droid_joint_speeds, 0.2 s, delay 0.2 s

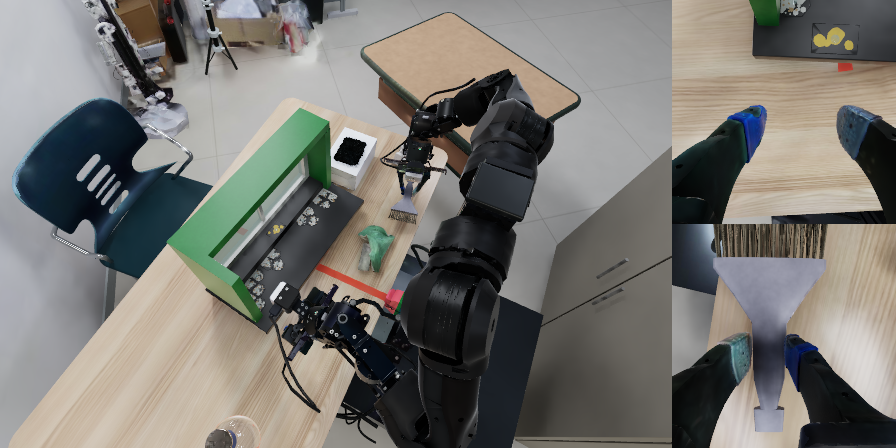R joints 19 68 -64 62 -31 38 48, 145 -287 55, -11 48 -87, 98 21 -1, 20. L joints 20 -32 11 120 -24 19 56, 236 172 133, 56 -5 -83, -8 -100 0, 47. Camera 66 328 902, 22 -45 -87, -90 -44 0

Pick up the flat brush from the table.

[-0.51, 0.42, 0.46, 1.03, 1.70, 0.19, -1.47, 0.96, 0.00, 0.00, 0.00, 0.00, 0.00, 0.00, 0.00, 0.50]
